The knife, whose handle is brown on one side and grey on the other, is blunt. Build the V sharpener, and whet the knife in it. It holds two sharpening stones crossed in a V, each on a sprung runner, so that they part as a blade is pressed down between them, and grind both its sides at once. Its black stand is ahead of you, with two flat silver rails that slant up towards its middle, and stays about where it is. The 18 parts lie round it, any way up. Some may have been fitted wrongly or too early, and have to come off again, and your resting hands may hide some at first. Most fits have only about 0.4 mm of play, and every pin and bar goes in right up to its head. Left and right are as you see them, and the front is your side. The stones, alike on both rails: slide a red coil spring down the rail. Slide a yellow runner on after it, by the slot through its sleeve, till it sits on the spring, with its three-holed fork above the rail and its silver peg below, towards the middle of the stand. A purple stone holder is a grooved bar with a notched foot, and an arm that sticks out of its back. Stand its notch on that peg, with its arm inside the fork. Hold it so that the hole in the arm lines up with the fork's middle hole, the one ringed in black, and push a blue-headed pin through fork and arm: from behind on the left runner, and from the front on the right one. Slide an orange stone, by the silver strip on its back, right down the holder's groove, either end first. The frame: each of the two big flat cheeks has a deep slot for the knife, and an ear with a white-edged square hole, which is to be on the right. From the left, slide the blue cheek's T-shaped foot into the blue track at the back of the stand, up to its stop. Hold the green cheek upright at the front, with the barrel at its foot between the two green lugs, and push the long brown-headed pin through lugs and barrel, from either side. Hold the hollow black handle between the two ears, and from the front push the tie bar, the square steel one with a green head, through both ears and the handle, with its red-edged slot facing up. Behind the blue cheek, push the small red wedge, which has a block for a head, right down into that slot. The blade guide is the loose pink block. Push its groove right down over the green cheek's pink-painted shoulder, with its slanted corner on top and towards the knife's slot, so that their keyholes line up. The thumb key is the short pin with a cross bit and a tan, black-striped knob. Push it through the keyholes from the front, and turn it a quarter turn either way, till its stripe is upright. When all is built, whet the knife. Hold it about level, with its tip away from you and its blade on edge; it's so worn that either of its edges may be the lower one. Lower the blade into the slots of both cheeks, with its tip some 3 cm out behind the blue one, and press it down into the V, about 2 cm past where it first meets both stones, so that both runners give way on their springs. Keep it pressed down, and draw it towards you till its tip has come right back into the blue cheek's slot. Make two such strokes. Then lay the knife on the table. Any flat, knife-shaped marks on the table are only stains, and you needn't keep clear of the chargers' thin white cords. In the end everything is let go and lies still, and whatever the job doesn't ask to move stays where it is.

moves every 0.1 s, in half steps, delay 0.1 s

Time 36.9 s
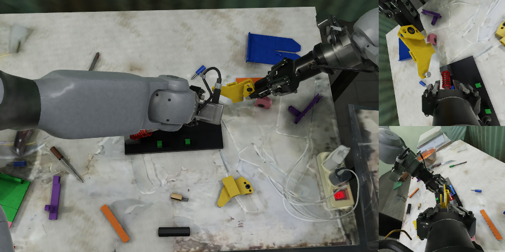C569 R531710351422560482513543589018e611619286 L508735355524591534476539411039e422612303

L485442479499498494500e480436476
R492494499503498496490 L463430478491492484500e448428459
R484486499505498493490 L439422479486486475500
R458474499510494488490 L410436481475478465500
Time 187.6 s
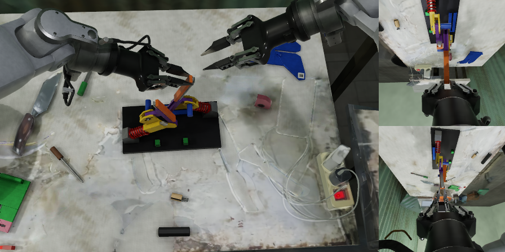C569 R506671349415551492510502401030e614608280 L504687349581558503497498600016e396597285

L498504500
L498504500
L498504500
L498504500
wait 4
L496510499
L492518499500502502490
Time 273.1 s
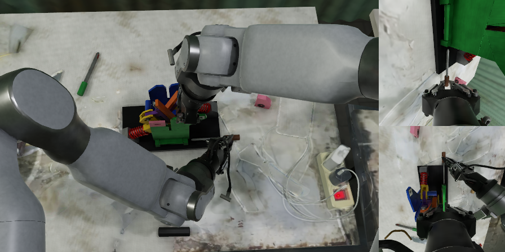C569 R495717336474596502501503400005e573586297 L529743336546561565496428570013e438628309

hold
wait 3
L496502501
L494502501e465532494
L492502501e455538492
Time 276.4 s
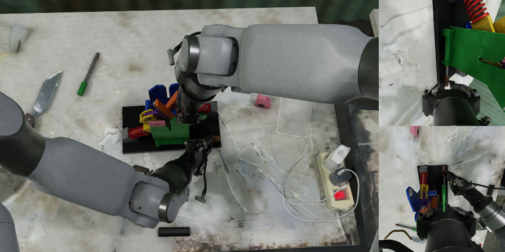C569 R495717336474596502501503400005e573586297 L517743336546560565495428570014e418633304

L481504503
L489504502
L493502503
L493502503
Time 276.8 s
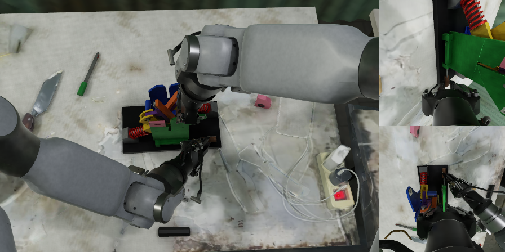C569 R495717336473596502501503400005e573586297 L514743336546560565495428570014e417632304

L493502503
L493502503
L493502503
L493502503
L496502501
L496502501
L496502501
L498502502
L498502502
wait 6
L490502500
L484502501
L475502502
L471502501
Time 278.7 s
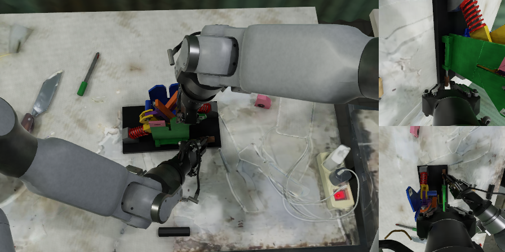C569 R495717336473596502501503400005e573586297 L513743336546560565495428570013e416632303

L475502502
L482502501
L484502501
L484502501
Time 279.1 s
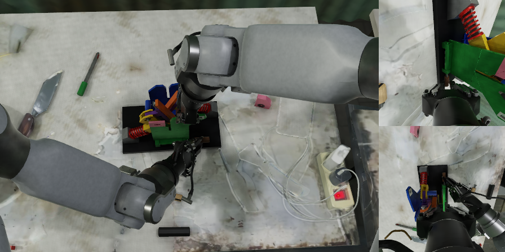C569 R495717336473596502501503400005e573586297 L510743336546560565495428570013e414631302

L484502501
L484502501
L484502501
L484502501
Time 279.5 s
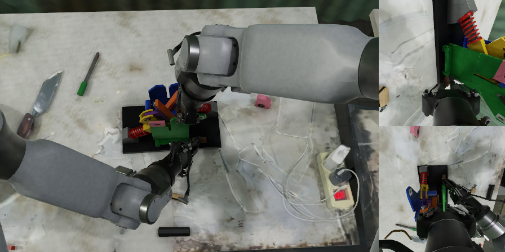C569 R495716336473596502501503400005e573586297 L508743335546560565495428570013e412630302

L484502501
L486502502
L487502502
L492502501e504492503
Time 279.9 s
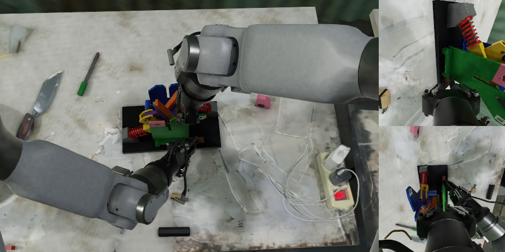C569 R495716336473596502501503400005e573586297 L506743335546560565495428570013e412629301

L494502501e506492503
L496502501
L496502501
L496502501
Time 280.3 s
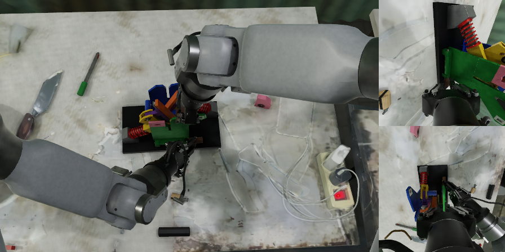C569 R495716336473596502501503400005e573586297 L506743335546560565495428570013e412629302

L496502501
L496502501
L496502501
L496502501
L496502501
L496502501
L496502501
R500500500500502500515 L496502501500500500514
R500500500500502500515 L496502501500500500505
R500500498500500500512
L504498499
L504498499
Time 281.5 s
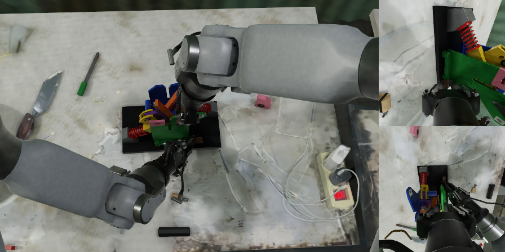C569 R495717336474596503500503400018e573586297 L505744336546560565495428569018e412628301

L504498499
L505498497
L505498497
L504498499
L504498499
L504498499
L504498499
L504498499
L504498499
L504498499
L504498499
L502498498
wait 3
L496490489
L489482482
L477470466500500500520
L469462454500500500520
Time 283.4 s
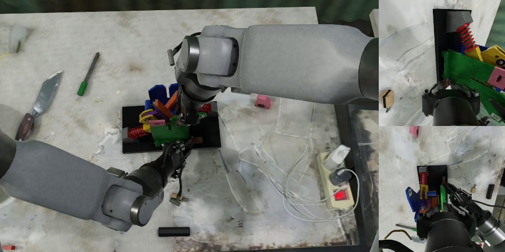C569 R495717336474596502501503400018e573586297 L503741334546560565495428570020e409626300

L457452444491492492514
L447448442482482485500
L443450456470466473500
L441456468461456465500
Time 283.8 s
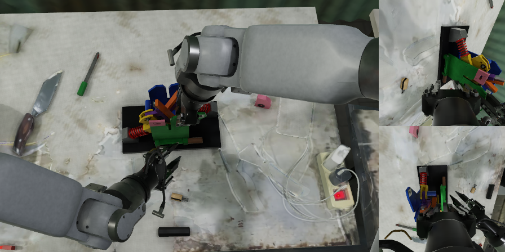C569 R495717336474596502501503400018e573586297 L493732324544563564482436575036e397620292

L443456486460452463500
L448458495462450461500
L450460506464446461500
L450466508462446463500
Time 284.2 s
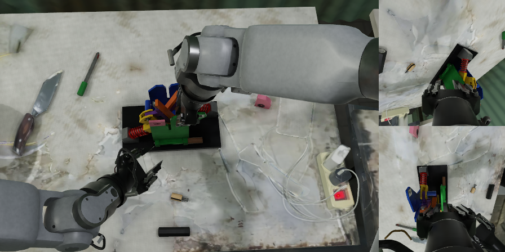C569 R495717336474596502501503400018e573586297 L481726321539571559441470575036e379617274

L453466514464444463500
L452468520466442464500
L454472521467442466500
L451474526467440468500
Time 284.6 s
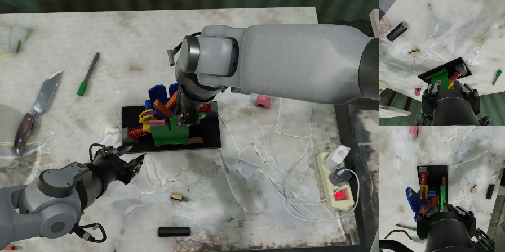C569 R495717336474596502501503400018e573586297 L471721323535577553412508546036e369618258

L452476530469440468500
L452476534471438469500
L452480534471436471500
L451482536470434473500
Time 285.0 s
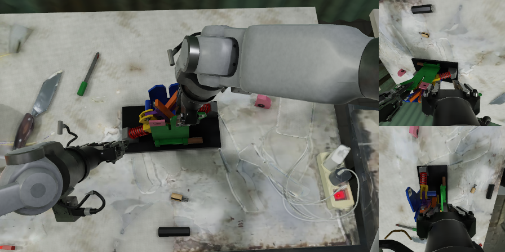C569 R495717336474596502501503400018e573586297 L461717327531582547407536498036e365619249

L453484537470434473500
L455486539472434473500
L454488541474432475500
L455492539473432477500
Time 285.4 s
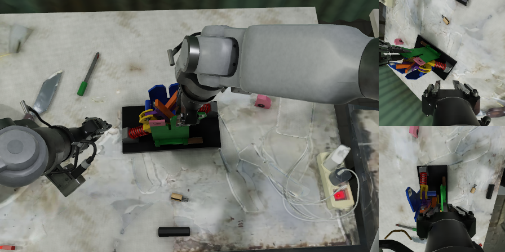C569 R495717336474596502501503400018e573586297 L451714334526587542430547446036e365619248

L459494540473432477500
L458496542475432478500
L460498542477430480500
L462502542477430480500
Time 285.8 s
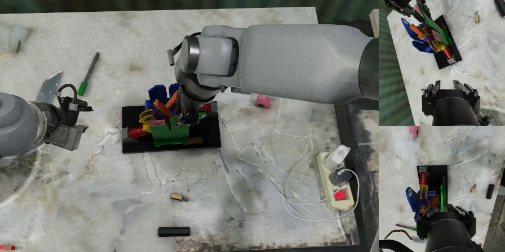C569 R495717336474596502501503400018e573586297 L442713341521590537476542412036e366619252

L466504547479430480500
L463506549481428483500
L467508549480428484500
L448508554479422490500e585354575
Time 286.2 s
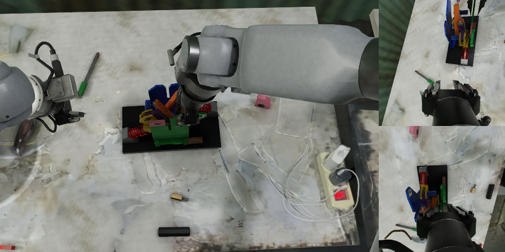C569 R495717336474596502501503400018e573586297 L438715349519593532527526407036e370615260

L439512563481416491500e593382575
L440516567481412491500e595414575
L447524572483412493500e592448579
L457530576485416493500e590476580
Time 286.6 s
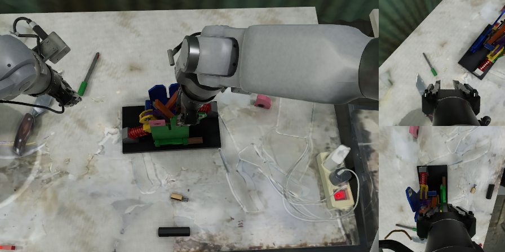C569 R495717336474596502501503400018e573586297 L432717358512596527573510432036e385597273

L472546566489434496500
L480560557492452499500
L494572534496476499500e553530556
L500574522498494500500e555524548
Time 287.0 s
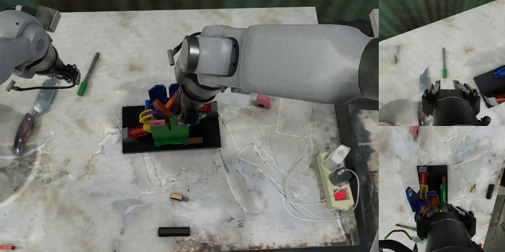C569 R495717336474596502501503400018e573586297 L428726370505597524595502469036e398598286

L495556507
L493540505
L499518504e522500514
L502508500e521494510
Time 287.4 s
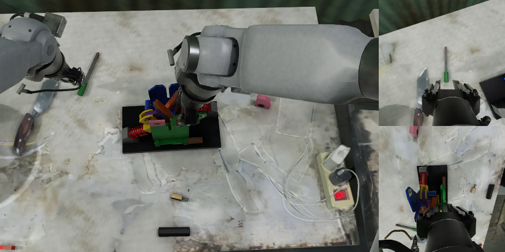C569 R495717336474596502501503400018e573586297 L427736373505597523596502471036e405601292

hold
hold
hold
hold
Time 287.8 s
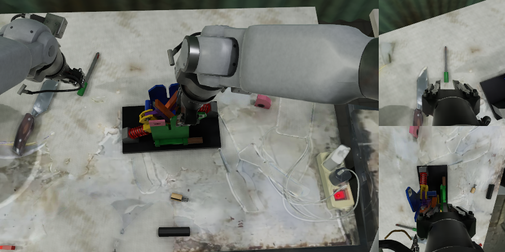C569 R495717336474596502501503400018e573586297 L427736373505597523595502470036e407601294

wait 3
L502510502
L501522504
L501540504e531516521
L503550507e538522527
L495546505
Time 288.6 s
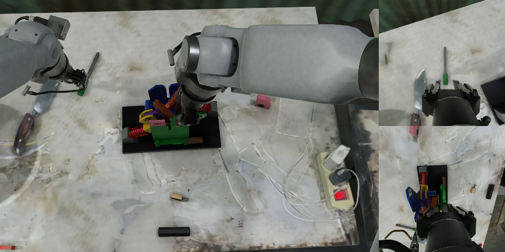C569 R495717336474596502501503400018e573586297 L428741375506597524595502470036e410603296

L495542503
L498528502
L500520500e522506512
L502510500500500500463e521498508
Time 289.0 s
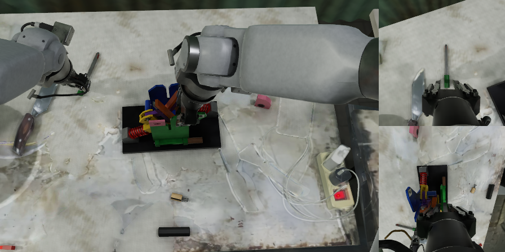C569 R495717336474596502501503400018e573586297 L428748375505597523596502470036e413607299

L496504497500500502463
L496500499500500500475
L498500500500500500485
L498500498500500500485
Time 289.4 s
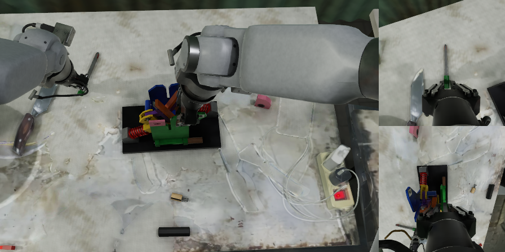C569 R495717336474596502501503400018e573586297 L428748375505597523595502470016e415607300

L498500500500500500485
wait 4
R504486501 L498488498
R506474501 L498476498
R511456504502500500526 L505452497500498498490
R516444501500500500526 L510438491501498494490e497446479
